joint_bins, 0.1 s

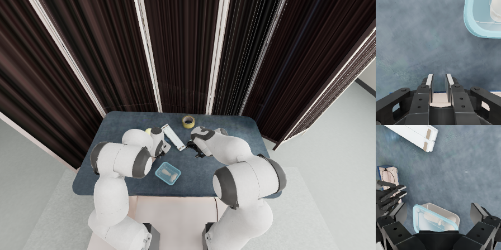R joints 52 -2 -40 -144 57 144 -54, 470 -86 171, 13 55 -83, -42 -73 -55, 85. L joints -26 20 15 -134 -1 155 63, 517 158 50, 4 7 -100, -87 50 0, 17. Camera -111 -53 1127, 66 -1 -75, -1 -100 0

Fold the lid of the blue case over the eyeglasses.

128 128 128 128 128 128 128 254 130 127 129 130 128 125 131 51
